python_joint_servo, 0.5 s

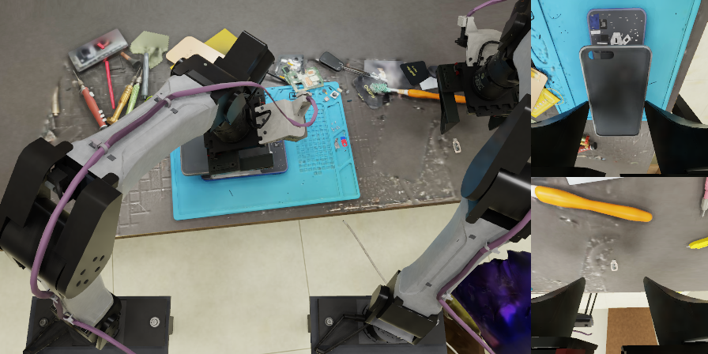R joints -25 120 94 -61 -1 -31, 342 -402 57, 7 0 -100, 10 -99 1, 87. L joints -34 104 75 -50 10 48, 286 29 67, 4 -25 -97, -99 -11 -1, 80. Camera -1 0 852, 29 -4 -96, 0 -100 5
right.servo_j([-0.435, 2.096, 1.645, -1.061, -0.023, -0.533])
right.gripper.move(0.087)
left.servo_j([-0.601, 1.822, 1.311, -0.879, 0.182, 0.846])
left.gripper.move(0.080)

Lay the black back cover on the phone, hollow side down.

right.servo_j([-0.438, 2.136, 1.615, -1.067, 0.000, -0.565])
left.servo_j([-0.596, 1.841, 1.301, -0.849, 0.195, 0.841])
left.gripper.move(0.068)
